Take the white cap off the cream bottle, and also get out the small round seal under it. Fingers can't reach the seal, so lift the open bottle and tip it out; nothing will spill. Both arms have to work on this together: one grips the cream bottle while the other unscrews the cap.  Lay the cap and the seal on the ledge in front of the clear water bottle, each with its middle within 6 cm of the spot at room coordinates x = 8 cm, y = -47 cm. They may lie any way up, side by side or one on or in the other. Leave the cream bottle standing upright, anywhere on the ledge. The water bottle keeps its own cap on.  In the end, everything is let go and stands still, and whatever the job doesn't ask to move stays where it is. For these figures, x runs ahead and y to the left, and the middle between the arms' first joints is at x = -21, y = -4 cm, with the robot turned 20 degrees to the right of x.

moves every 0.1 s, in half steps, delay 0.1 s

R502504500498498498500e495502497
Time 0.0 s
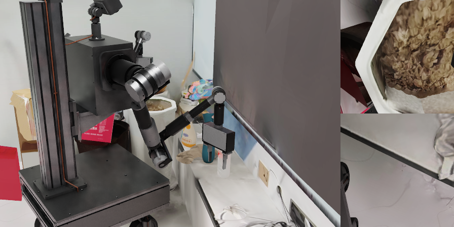C520 R551691623501600499559499420082e483673629 L456658813501600498598499481082e429655770

R501514494487492494500e478506489 L497502505
R507526491476482490500e458512480 L497502505
R509534494467472485500e441516471 L498502502
R512534502460462478500e425516462
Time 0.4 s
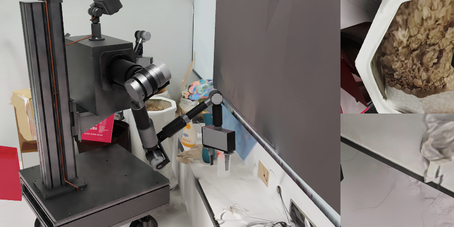C520 R554695621509599486566484426082e478674626 L456658812501600498598499481082e429655770

R511532518455452475500e411514454
R505526542453442473500e405510449
R493518570455432471500e398504444
R476514603459426470500e397496442
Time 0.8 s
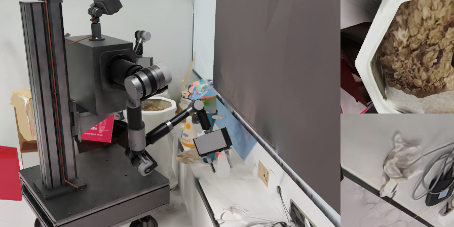C520 R559700628541584464579448468082e460677617 L456658812501600498598499481082e429655770

R452510631463422472500e399488441
R429506651470420475500e408482444
R406502659476424480500e417478451
R389502652481430483500e426476455
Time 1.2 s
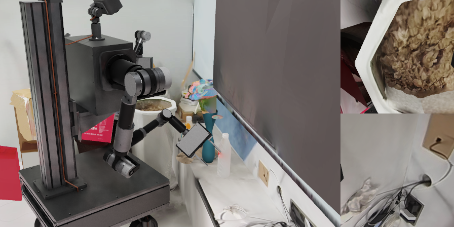C520 R549700659576562481565429529082e440674605 L456658813501600498598499481082e429655770

R387500630488440486500e439478461
R402500597492456491500e455482471
R440500552495476495500e473488486
R476502514498492498500e489494496
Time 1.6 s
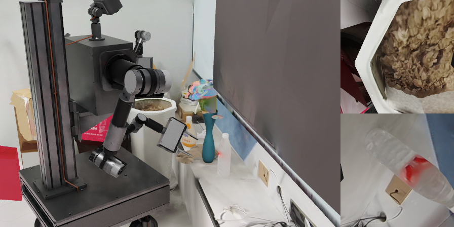C520 R529699685584553509540427556082e429671598 L456658813501600498598499481082e429655770

R492502499
R498500498
R498502498
R497502496
hold
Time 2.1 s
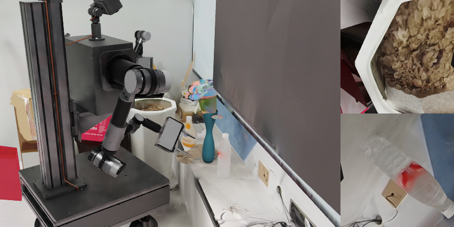C520 R527699686585552511538427557082e428670597 L456658813501600498598499481082e429655770

hold
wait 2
L514498502502508500500e502496502
L557496499504532499500e511490504
L608496491508560497500e519480505
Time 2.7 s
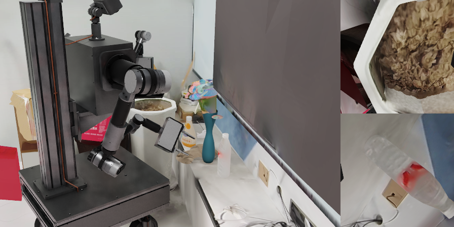C520 R527700686584553511538427557082e428670597 L459658813501600499597498475082e430654770

L652498473510584496500e527472506
L677506445510600498500e534464507
L685516417510608500500e537458506
L673530393507608503500e539454504
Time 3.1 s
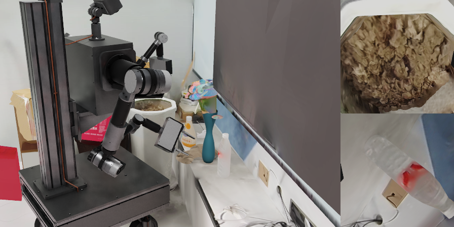C520 R527700686584553511538427557082e428670597 L494659804506600504559500419082e436648772

L648544377503602506500e539452502
L618556376501594508500e535452500
L586560391499580508500e532456499
L555558414499562508500e526462498
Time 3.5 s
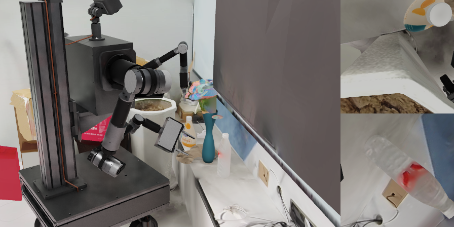C520 R527700686584553511538427557082e428670597 L524669778504600501486502401082e444638772

L533546440499542508500e520472497
L515526469501522504500e512482498
L505508491500508502500e504494499
hold
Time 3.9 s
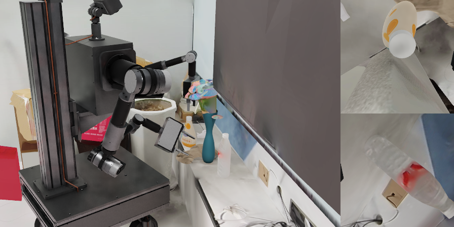C520 R527700686584553511538427557082e428670597 L531678766500600500460500409082e447633772

hold
hold
hold
L496534499e488522498
L483598495e467558495
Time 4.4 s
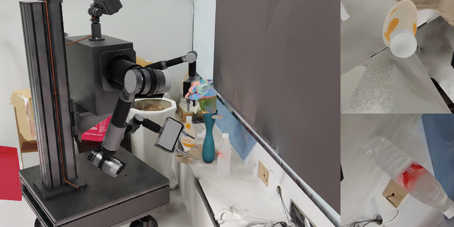C520 R527700686584553511538427557082e428670597 L531679767500600500459500409082e447633771

L476612492e461564496
L483558495e478534500
L494512499
hold
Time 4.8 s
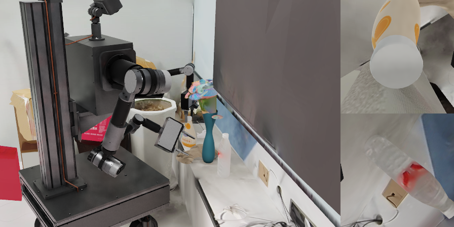C520 R527700686584553511538427557082e428670597 L528695766499600500459499409082e442641771

hold
hold
L500500500500500500460
L500500500500500500460
L500500500500500500460
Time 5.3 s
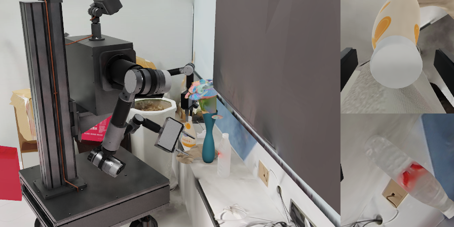C520 R527700686584553511538427557082e428670597 L528695766500600500459499409051e442641771

L500500498500500500460
L500500500500500500470
L500500500500500498470
L500500500500500500470
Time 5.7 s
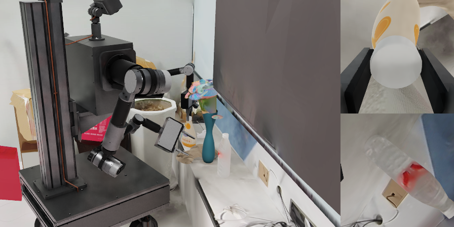C520 R527700686584553511538427557082e428670597 L528694765500600500459500409031e442641771

L500482500
L500462500
L502440500
L502426500e511462531
